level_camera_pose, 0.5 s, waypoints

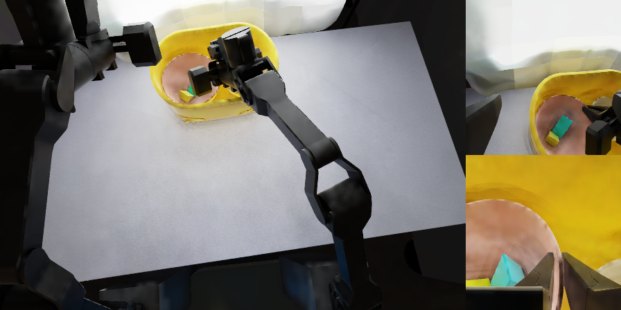R -46 674 424, -47 65 61, 86 18 47, 4. L -197 454 345, 17 60 78, 98 -21 -5, 85. Camera 757, 0 96 27, 100 0 0
R489669356453565561586518547004 L451614336517560578598479495085

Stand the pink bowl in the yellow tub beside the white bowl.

R489669356454565560586518547019 L451614336517560578598480495086
